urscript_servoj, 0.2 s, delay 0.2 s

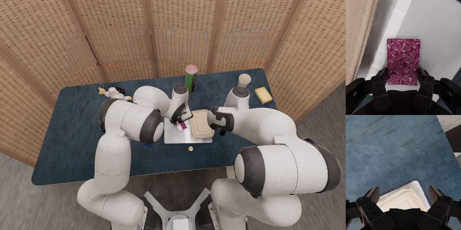R joints -10 -13 7 -158 2 146 67, 384 -276 154, 0 0 -100, -89 46 -1, 85. L joints -24 32 -5 -119 6 151 76, 507 -35 24, 0 1 -100, -43 90 1, 53. Camera -104 18 1143, 51 -1 -86, -4 -100 -1
servoj([-0.1797, -0.2199, 0.1182, -2.7621, 0.0427, 2.5467, 1.1674]) # right
rq_move(1) # right
servoj([-0.4199, 0.5629, -0.0869, -2.0834, 0.1087, 2.6366, 1.3246]) # left
rq_move(97) # left

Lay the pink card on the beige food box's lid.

servoj([-0.4090, 0.4968, -0.0991, -2.1049, 0.0969, 2.5949, 1.3408]) # left
